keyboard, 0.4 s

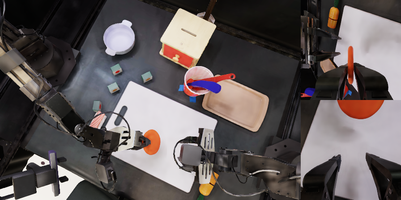R 99 651 -12, -61 78 13, 12 -6 99, 43. L -12 607 11, 72 67 -17, -68 73 2, 5. Camera 717, 0 97 23, 100 0 0

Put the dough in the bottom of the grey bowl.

R> d9 r23 w24 i1 e2 l7 L> a15 r8 w56 q5 j1 x2
